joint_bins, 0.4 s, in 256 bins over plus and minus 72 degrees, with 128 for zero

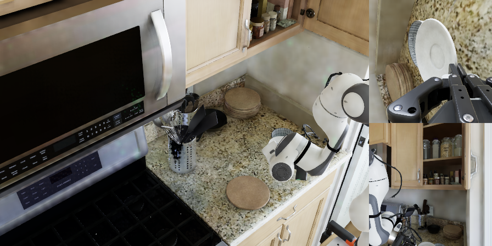R joints -26 23 24 -140 -122 129 63, 537 -130 88, 54 -64 -54, -37 40 -84, 6. Camera -309 922 1353, 64 -42 -65, -55 -83 0

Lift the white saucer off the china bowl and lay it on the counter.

132 143 126 124 111 114 141 0
